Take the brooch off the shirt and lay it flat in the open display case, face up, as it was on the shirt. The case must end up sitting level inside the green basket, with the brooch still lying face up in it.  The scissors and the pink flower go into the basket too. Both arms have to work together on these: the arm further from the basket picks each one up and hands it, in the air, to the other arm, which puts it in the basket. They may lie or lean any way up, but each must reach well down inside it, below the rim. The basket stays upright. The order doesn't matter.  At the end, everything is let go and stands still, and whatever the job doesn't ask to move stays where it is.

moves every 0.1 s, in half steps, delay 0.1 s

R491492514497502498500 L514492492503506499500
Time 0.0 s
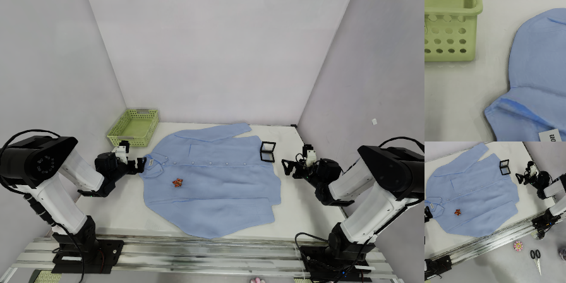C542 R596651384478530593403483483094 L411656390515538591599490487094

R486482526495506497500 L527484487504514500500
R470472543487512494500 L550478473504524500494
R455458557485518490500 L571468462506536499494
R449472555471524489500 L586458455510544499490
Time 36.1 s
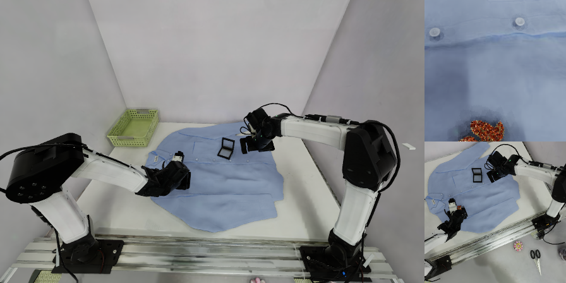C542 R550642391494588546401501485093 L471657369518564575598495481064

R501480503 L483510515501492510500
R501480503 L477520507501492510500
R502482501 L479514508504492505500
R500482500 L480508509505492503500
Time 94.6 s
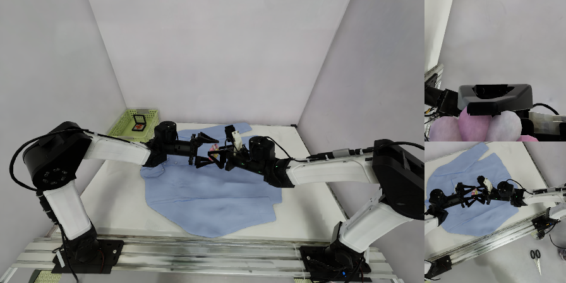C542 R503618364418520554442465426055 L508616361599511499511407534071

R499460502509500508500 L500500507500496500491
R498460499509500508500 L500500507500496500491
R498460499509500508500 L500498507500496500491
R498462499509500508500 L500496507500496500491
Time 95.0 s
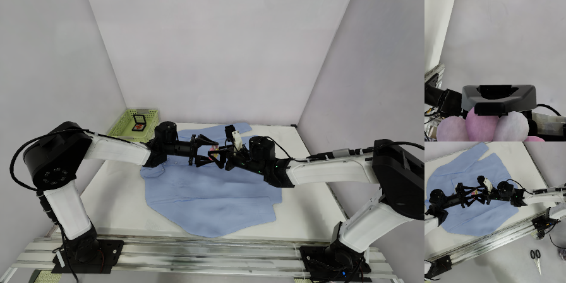C542 R503617364419520555442465426055 L507617361599512498512407535059

R498462499508500510500 L500494507501496498491
R498462499507498507500 L500492507501496498491
R497464498507498507500 L502490508501496498491
R498464499507498507500 L502490508501496498491
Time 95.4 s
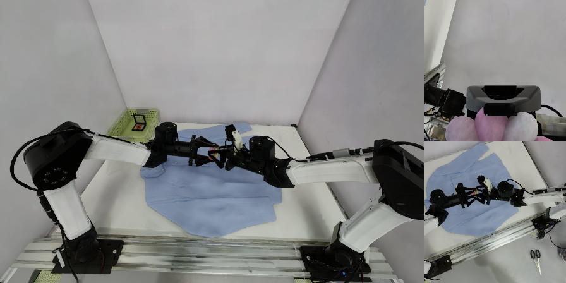C542 R503617364419519555442465426055 L507617361599512498512407535053

R497464498507498507500 L502490508501496498495
R497464498507498507500 L502490508501496498495
R498464499507498507500 L502490508501496498495
R498464499507498507500 L500490507501498498506
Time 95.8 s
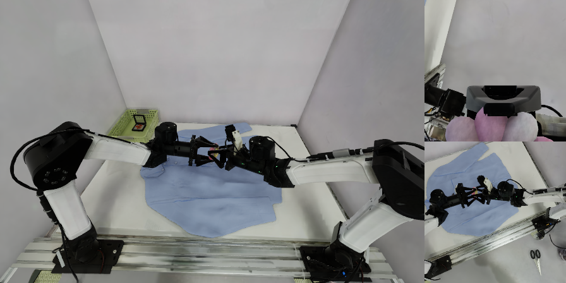C542 R503617364419519555442465426055 L507617361599512498512407535053

R498464499507498507500 L501490506
R498464499507498507500 L501490506
R497464498507498507500 L501490506
R497464498507498507500 L501490506
R498466499507498507500 L501490506
R498466499507500507500 L501490506
R498466499507500507500 L501490506
R498466499507500507500 L501490506
R498466499507498507500 L501490506
R498466499507498507500 L501492506
R497466498507498507500 L501492506
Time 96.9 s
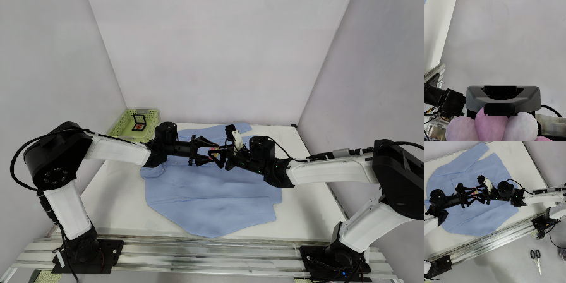C542 R503617364419519555442465427055 L507617361599512498512407536053

R498468499507498507500 L500494504
R498468499506498506500 L500494504
R498470496506498506500 L501494503
R498470496506498506500 L501496503
R498470496506498506500 L501496503
R498470496506498506500 L501496503
R498470496506498506500 L501496503
R498472496506498506500 L501496503
R497474498506498506500
R497476498504498505500
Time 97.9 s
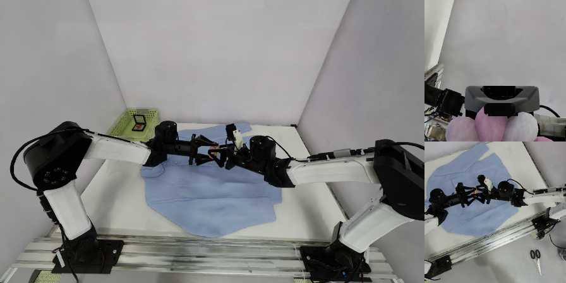C542 R503616365419518556441466427055 L508616361599511498511407535053

R495476497504498505500
R497478498504498505500
R497478498504498505500
R495478497504498505500
R497478498504498505500
R495478497504498505500
R495478497504498505500
R497478498504498505500
R497478498504498505500
R497478498504498505500
R495478497504498505538
R495478497504498505538
R497480498504498505528 L498504499
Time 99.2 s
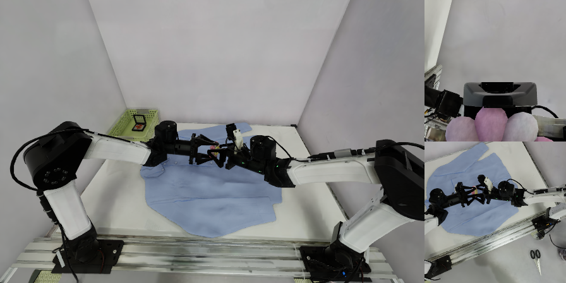C542 R503615364419517556442466426092 L508615362599510501510407534053

R497482501 L499508494
R497482501 L498508492
R499482502 L498508492
R499482502 L498508492
R518474490504500505500 L476502489
R536464480505500508500 L454494487
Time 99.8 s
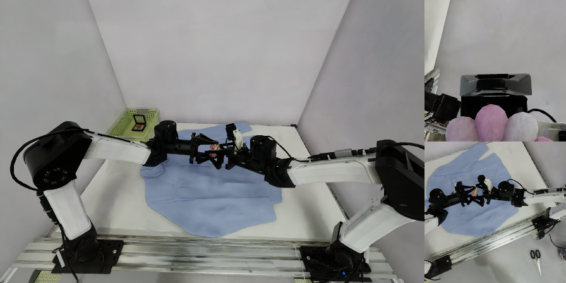C542 R503615364418517555442466426093 L508615363599510501509406534053

R553472458503496502500 L427492489498504506500
R562494440500492496500 L408488484499504509500
R561520434497490486500 L405486478501508510500
R538542429498484477500 L410494488507508519500
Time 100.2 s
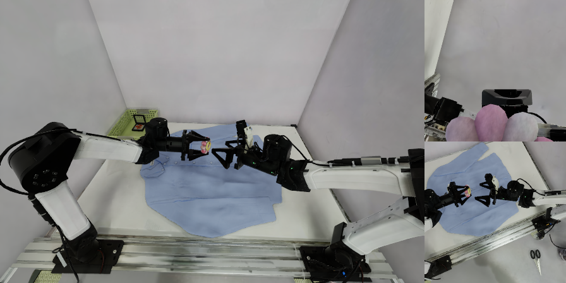C542 R511606356416510554446466423093 L496611367599511507508406533053

R514552426502480471500 L416506499508508529500
R495560426504476467500 L422514507509508534500
R491566421506472464500 L424514516509508539500
R495564421509472460500 L422516515512508541500
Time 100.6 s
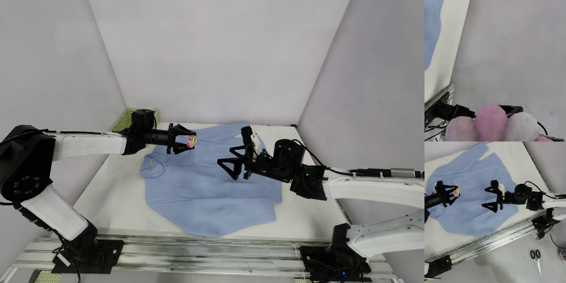C542 R512608343411517543454476415093 L482610375596524512521406525053

R498558428508474465500 L430524505506508539500
R497544427511474467500 L430532503505506541500
R496536429513474468500 L427540506504504543500
R494530435514476471500 L433542509502504542500
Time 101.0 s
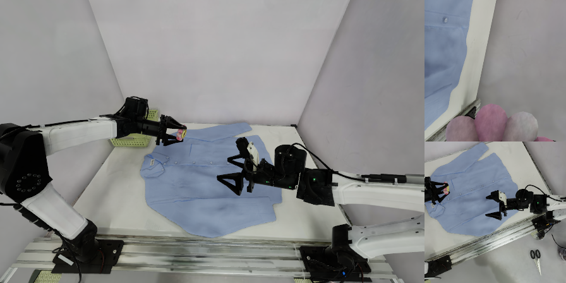C542 R511610333409524534462485409093 L473610380591537516534408518053

R496520436515476472500 L428546516501502543500
R496510436517476473500 L425548517500502545500
R496508443516478475500 L430544513500502540500
R503514440517478473500 L428542516500500540500
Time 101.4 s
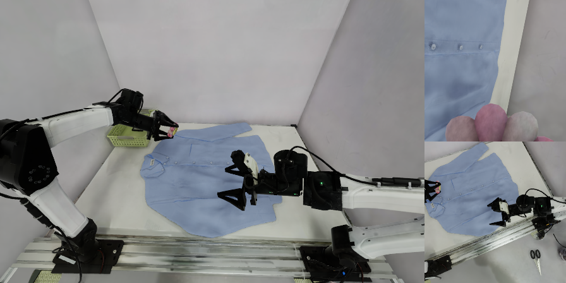C542 R509610321408532523475495403093 L462613388582553523551415514053

R509526442517478470500 L428542516499500542500
R509532444515480469500 L433538517499500539500
R514532445515480469500 L428538521500500540500
R515530446515480469500 L426540519500500540500
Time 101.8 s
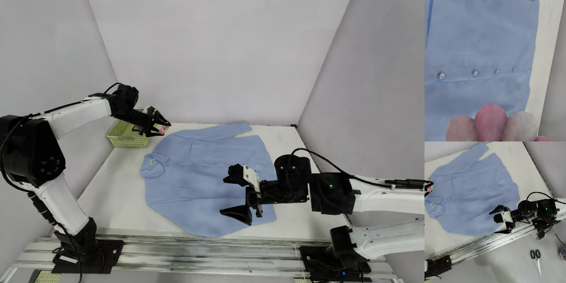C542 R510612311409540512488504401093 L452616395570565529565425513053

R518530450517480470500 L429538519500500538500
R522530447517480470500 L427536522500500540500
R524530447518478469500 L426534524500500540500
R524530451517480470500 L432530521501500539500
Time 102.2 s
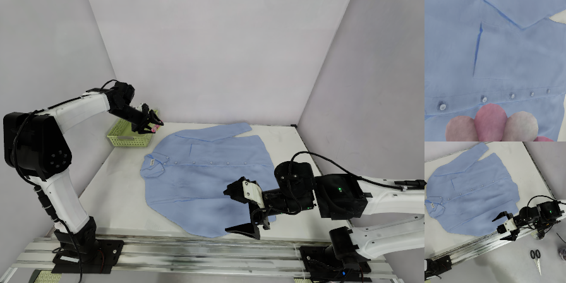C542 R512614301413549503503511401093 L440620403556575536577437511053

R527532451518480469500 L429528522501498539500
R528538452519480467500 L425528521503498540500
R528538456519482467500 L432524521503500537500
R530538457519480467500 L429524526504498538500
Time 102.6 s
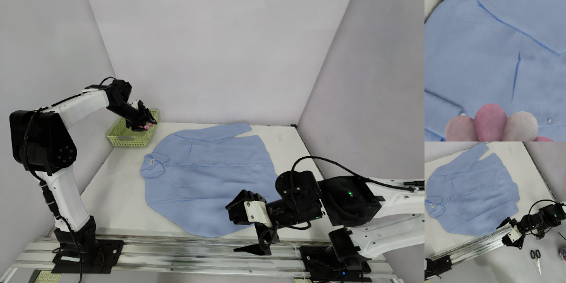C542 R515616290419559495518517403093 L430622410540581543587452511053

R531542458520480465500 L427522529504498538500
R529544462518480464500 L433520526504498535500
R532544461519480462500 L429518533507498538500
R535544460521478463500 L428516539509498539500
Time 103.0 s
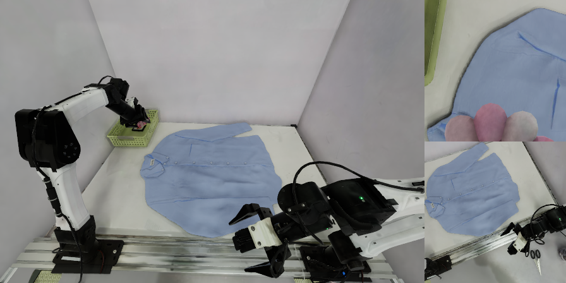C542 R519619281428569489534521408093 L418625417522585548594469513053

R532540464519480467500 L432512540511498535500
R534540465519480467500 L430510548514498535500
R533538471519482467500 L428510549514498535500
R532536468520480468500 L424506556515498536500
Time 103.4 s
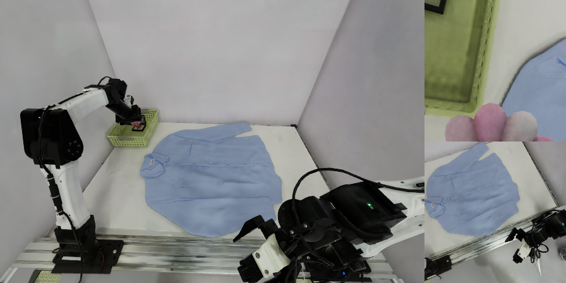C542 R522621274437576486546522414093 L408627424508584554597482514053

R527532479517486473500 L443502545512500526500
R528532482517486473500 L443506542509500523500
R530532483517486473500 L439510540506500520500
R530532474520482472500 L430512548506500520500
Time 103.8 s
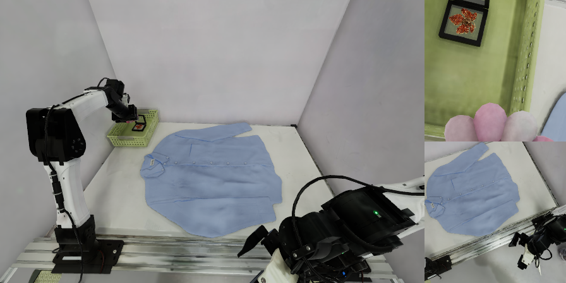C542 R526623269445582484556522420093 L399628431497581559599492515053

R526530481519484474500 L440514538504502517500
R531532484520484472500 L441524534498504511500
R535532486520484472500 L443530530496506507500
R541532481521480471500 L437532536493506503500
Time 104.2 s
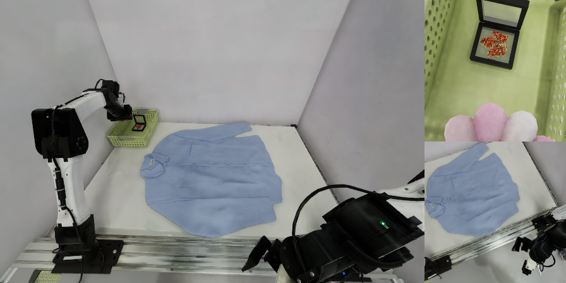C542 R529625264454587484566521428093 L388630438490579561599499517053

R534530488519484474500 L457534520492506502500
R536530492519484474500 L475554510485508498500
R542530493520484472500 L496574502480510494500
R548530488521480471500 L502586508477512492500
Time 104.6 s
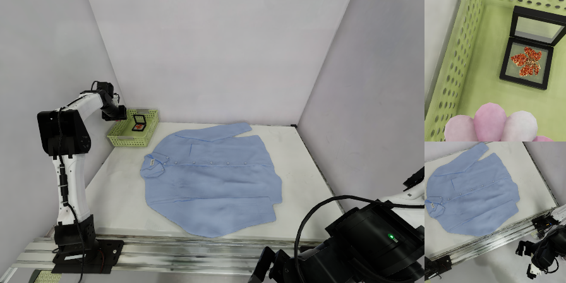C542 R533626259463591484574519436093 L379636444488579560598502518053

R540528492519484474500 L502580501477510492500
R546530494520482472500 L504588493475508491500
R554530494519480470500 L510588488477506492500
R559528490520478468500 L514582492479506492500
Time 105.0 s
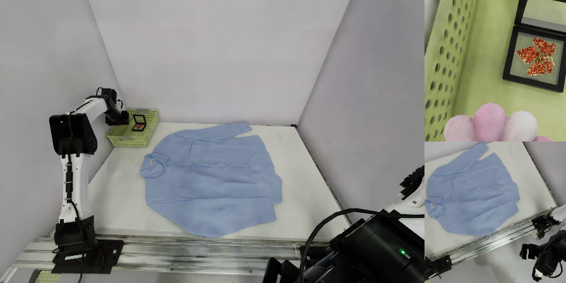C542 R538628256472595485582516445093 L377648446490584554599501517053

R572530487524472463500 L515590491481506493500
R584534487526468459500 L517594487485506493500
R589546495527468458500 L518580483487506494500
R585554504526472459500 L517564485492506495500
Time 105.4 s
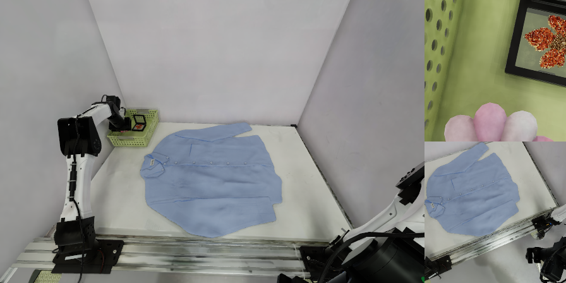C542 R547631251485598489591509460093 L377661446490587548599502517053

R573556511524480463500 L515548491494506494500
R563554516523486467500 L515542491496506495500
R552558519521490471500 L516536489493506496500
R540554518518494476500 L517534485492506495500
